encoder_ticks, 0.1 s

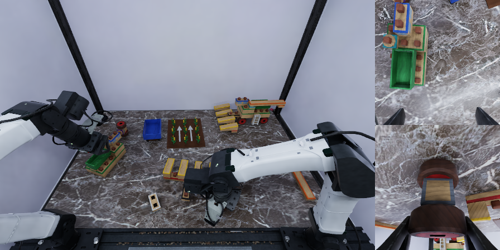R joints 80 105 75 -67 20 -68, 117 -115 73, 29 -19 -94, 54 84 0, 51. L joints -17 65 65 -66 0 1, 240 331 201, 40 -11 -91, -27 -96 0, 74. Camera -179 3 660, 76 1 -65, 0 -100 -1
2963,3248,2898,1285,2270,1276,51,1853,2782,2788,1292,2047,2054,74

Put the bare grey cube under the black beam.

2963,3248,2898,1285,2270,1276,11,1853,2782,2788,1292,2047,2054,76
